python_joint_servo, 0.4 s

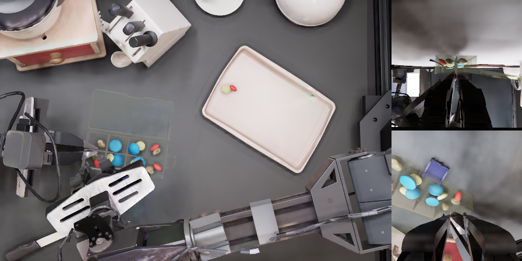R joints 14 48 -33 -27 74 -96, -29 105 51, 38 17 -91, -45 89 -2, 16. L joints 4 10 70 11 -54 -1, -4 114 37, -9 -90 -43, 100 -10 0, 0. Camera -2 19 702, 4 -12 -99, -1 -99 12
right.servo_j([0.244, 0.833, -0.583, -0.466, 1.284, -1.668])
right.gripper.move(0.016)
left.servo_j([0.072, 0.173, 1.223, 0.186, -0.939, -0.012])
left.gripper.move(0.000)

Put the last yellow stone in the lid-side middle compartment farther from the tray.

right.servo_j([0.217, 0.613, -0.252, -0.416, 1.176, -1.638])
left.servo_j([0.074, 0.177, 1.241, 0.182, -0.919, -0.019])
